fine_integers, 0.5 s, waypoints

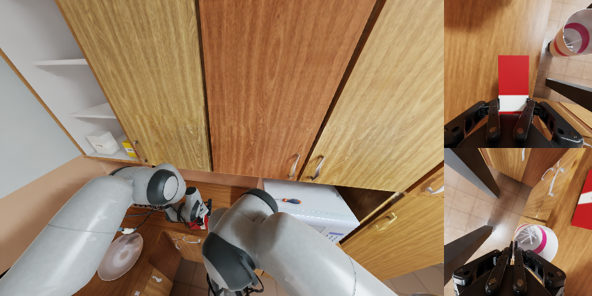R 300 -13 81, 13 1 -99, 97 22 13, 7. L 524 163 110, 1 -10 -99, -100 -2 -1, 56. Camera 71 -9 1068, 82 3 -57, 2 -100 -2
30025,-1312,8099,19041,23780,1373,746,52370,16288,11010,21930,-21524,1173,5559

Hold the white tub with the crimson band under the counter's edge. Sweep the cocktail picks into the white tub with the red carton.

35134,-3933,11640,19968,22945,1363,0,54222,19751,9798,22395,-21003,1246,2993
